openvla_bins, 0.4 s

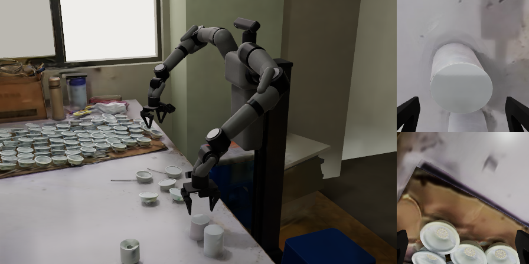R -208 -40 2139, 0 94 34, -53 29 -80, 90. L 7 258 1489, 1 94 34, 95 -11 29, 72. Camera 849, 0 -94 -34

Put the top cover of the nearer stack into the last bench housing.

128 128 128 128 128 128 255 127 134 129 128 128 128 207
